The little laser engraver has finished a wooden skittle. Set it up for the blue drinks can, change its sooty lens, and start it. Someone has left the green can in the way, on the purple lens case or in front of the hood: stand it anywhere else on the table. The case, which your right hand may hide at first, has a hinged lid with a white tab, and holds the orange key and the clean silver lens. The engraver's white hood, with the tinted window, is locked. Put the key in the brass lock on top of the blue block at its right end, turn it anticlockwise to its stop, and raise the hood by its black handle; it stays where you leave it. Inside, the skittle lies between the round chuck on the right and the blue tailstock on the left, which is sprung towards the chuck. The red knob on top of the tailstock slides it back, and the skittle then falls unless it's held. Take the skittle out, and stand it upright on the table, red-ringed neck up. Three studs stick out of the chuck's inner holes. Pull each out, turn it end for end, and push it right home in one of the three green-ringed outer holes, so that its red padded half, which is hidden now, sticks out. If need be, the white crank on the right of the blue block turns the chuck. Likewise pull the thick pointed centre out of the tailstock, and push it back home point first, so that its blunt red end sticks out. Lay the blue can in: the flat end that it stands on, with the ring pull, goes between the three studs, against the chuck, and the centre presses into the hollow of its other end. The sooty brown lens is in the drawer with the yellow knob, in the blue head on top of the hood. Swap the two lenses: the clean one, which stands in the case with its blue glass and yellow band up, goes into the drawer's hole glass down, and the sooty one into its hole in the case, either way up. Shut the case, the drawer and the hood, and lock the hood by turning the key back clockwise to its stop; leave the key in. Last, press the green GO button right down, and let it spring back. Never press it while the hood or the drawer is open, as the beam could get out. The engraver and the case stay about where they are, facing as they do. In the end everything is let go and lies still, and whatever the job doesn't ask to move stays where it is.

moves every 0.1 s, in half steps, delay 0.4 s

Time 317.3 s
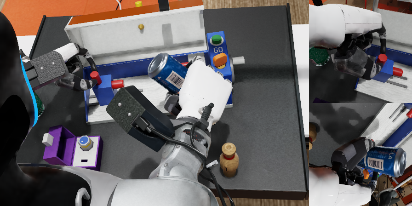C554 R487651363465568564557461572051e505640278 L444665382559581507500509400017e393618318

R455496529503486455490 L484500502
R463492534501488456490 L488502503
R470494537500488458490 L488500503
R476492543496488458490 L490500503
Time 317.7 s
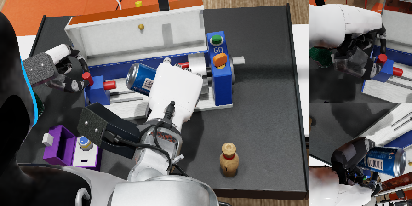C554 R478655365477576560537450578051e503640286 L440665382559581507499509400017e391617317

R481492548494490458490 L490500503
R485490550494490460490 L488502503
R487492548494492466490 L488502503
R490490541497494474490 L490500503
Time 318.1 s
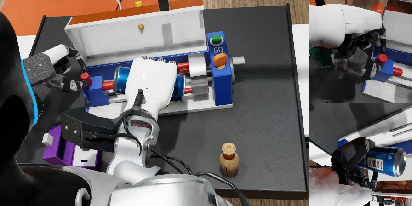C554 R472658371492584553517449584051e501638297 L440665382559581507499509400017e391617317

R492490535502496484490 L490500503
R491492529505496491490 L490502503
R491490527508496495490 L488502503
R493482529512498499490 L488502503
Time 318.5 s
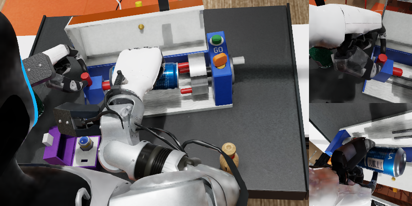C554 R470661377507589544502455590051e498634306 L440665382559580507499509400017e391617317

R493478531512498499490 L490500503
R491480529512498499490 L490500503
R491482527510498497490 L490500503
R493474525512500499490 L488502503
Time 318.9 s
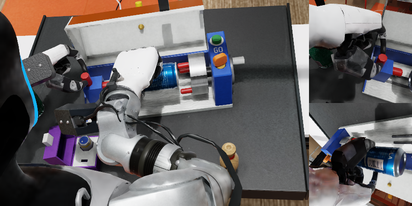C554 R469665378511591541498459591051e496633307 L440665382559580507499509400017e391617317

R492468523512500501490 L488502503
R492464523514498501490 L488502503
R492464523514498501490 L488502503
R492464521514498501490 L488502503
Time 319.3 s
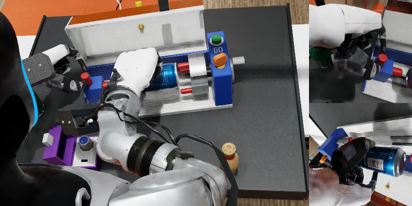C554 R469667379512591540497460592051e495633307 L440665382559580507499509400017e391617317

R494466521512500501490 L488500503
R496472517510500501490 L488502503
R497480512508500501490 L490500503
R499488506 L488500503
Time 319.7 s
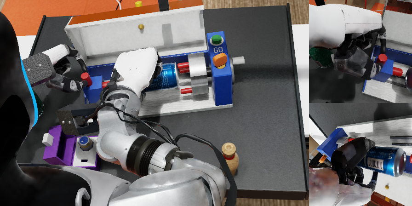C554 R469667380512590541497459591051e494633308 L440665382559580507499509400017e391617317

R498494502 L490502503
R498496500 L488502503
L488502503
L490500503
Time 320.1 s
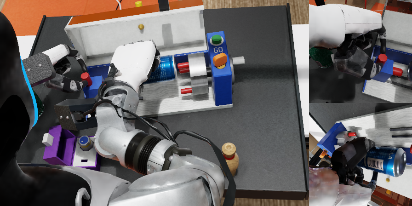C554 R468664382511589545497455589051e494633308 L440665382559580507499509400017e391617317

L490500503
L490502503
L488502503
R500506502 L488502503
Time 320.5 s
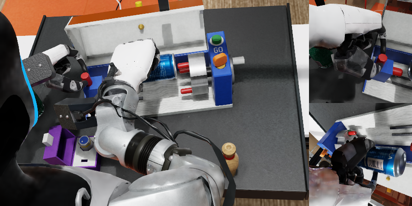C554 R468663382511588546497455589051e494633308 L440665382559580507499509400017e391617317

R500512504 L490500503
R500516504 L488502503
R502522502 L488502503
R502526502 L488502503
R502526500 L490500503
R502528498 L490502503
R502528498496502498490 L488502503
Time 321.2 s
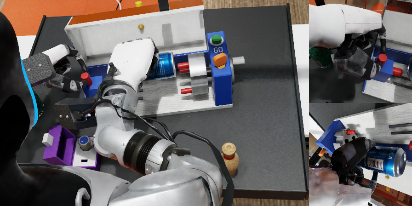C554 R468663383511588547496453588051e493633308 L440665382559580507499509400017e391617317

R502528498 L488502503
R502528498 L490500503
R504528496 L490502503
R501528494 L488502503
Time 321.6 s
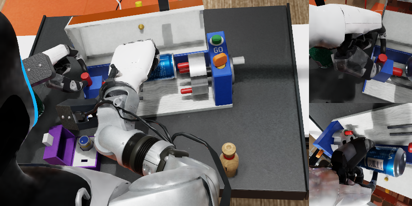C554 R468666384511588547496453588051e492633308 L440665382559580507499509400017e391617317

R501528494 L488502503
R499528494 L490502503
R499526494 L490500503
R499528492 L490502503
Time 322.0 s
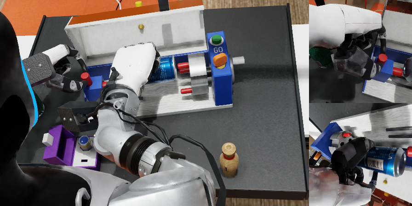C554 R468669385512588547497453588051e490633308 L440665382559580507499509400017e391617317

R499526494 L490502503
R499524492 L488502503
R499518492 L488502503
R497514492 L488500503
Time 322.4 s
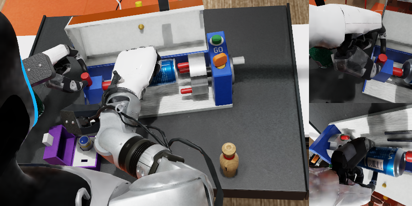C554 R468671385512587547497453588051e489634307 L440665382559580507499509400017e391617317

R497512492 L490500503
R503512494 L490502503
R507512493 L488502503
R512508495 L488502503
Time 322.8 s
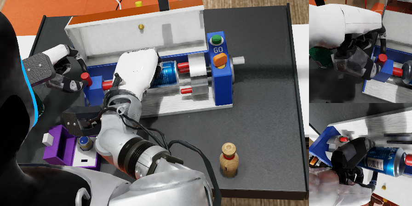C554 R468672385512588547497453588051e489634307 L440665382559580507499509400017e391617317

R514506497 L490502503
R514506497 L488502503
R518508496 L488502503
R522508498 L490502503
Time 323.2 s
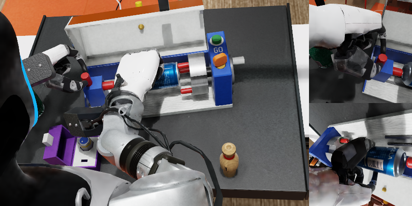C554 R469673385512588546496454589051e489634307 L440665382559580507499509400017e391617317

R524508497 L490500503
R528508497 L488500503
R534508496 L490500503
R538508498498506498490 L488502503
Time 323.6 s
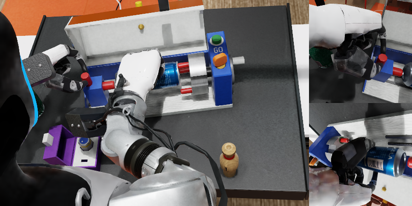C554 R469673384510588546495454589051e491634306 L440665382559580507499509400017e391617317

R542508500498508498490 L488502503
R542508500498510498490 L488502503
R542508500498512498490 L488502503
R542508500498512498490 L488502503
